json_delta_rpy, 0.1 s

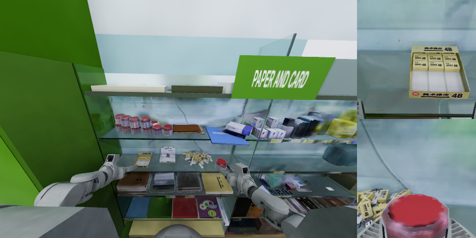R 311 -299 123, 94 16 -30, 16 -99 0, 69. L 298 363 124, 82 0 -57, 0 -100 0, 119. Base. Camera -231 25 675, 94 -1 -35, -1 -100 2

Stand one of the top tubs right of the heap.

{"right": {"position": {"x": 0.4, "y": -12.7, "z": -7.1}, "rotation": {"roll": 0.0, "pitch": 0.3, "yaw": 0.0}, "grip": 0.54}}
